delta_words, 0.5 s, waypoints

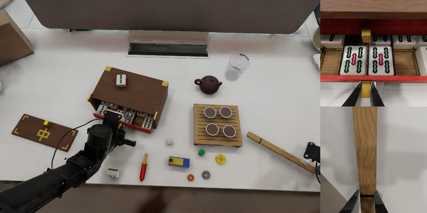R 534 709 104, -5 100 3, 54 1 84, 20. L -145 717 262, 22 65 73, 96 0 -29, 10. Camera 750, 0 90 44, 100 0 0

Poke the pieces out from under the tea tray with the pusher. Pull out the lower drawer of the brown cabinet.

R up 3 tipaway 0 close 20 L left 20 down 1 near 63 tipaway 0 close 10
